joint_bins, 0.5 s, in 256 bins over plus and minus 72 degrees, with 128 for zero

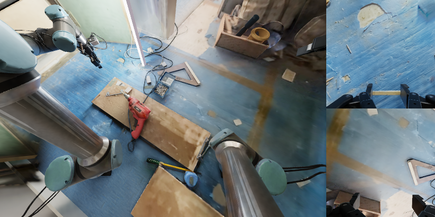R joints 44 -126 111 -94 -69 -40, 375 -446 413, 46 3 -89, 3 100 5, 87. L joints -70 -120 -92 -57 90 -97, 652 485 67, 1 0 -100, -88 -47 0, 51. Camera 112 1 646, 33 1 -95, 1 -100 -1

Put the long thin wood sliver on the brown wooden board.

128 128 128 128 128 128 255 125 150 95 138 128 72 117
